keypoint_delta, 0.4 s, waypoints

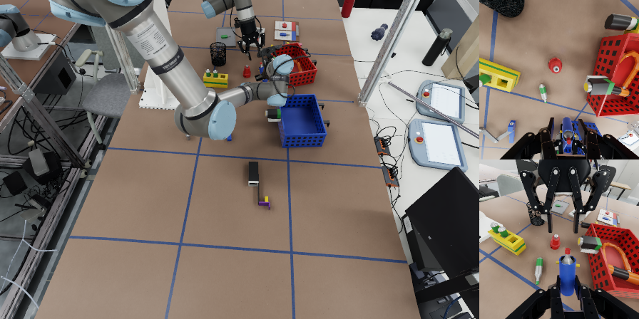R 133 898 1135, -15 72 68, 92 -16 37, 29. L 84 846 1217, 27 90 -35, 93 -14 34, 51. Camera 1014, 1 82 58, 100 -1 0

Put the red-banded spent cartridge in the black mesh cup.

R498502501527496510473505489 L502480493509476459515486476
